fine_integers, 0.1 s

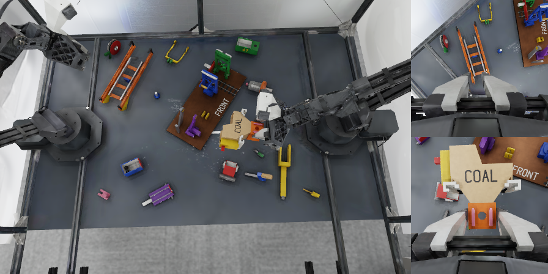R -33 -172 130, 3 60 -80, 98 -16 -8, 44. L 150 332 299, 38 -34 -86, -66 -75 0, 19. Camera -319 -13 968, 30 1 -95, -2 -100 -1
-3323,-17151,13036,-20035,-16640,-5849,4403,15005,33188,29928,26804,-10048,7316,1922

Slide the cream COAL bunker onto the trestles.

-6579,-16270,18219,-18214,-16166,-5835,0,14986,33205,29925,26815,-10041,7298,1861
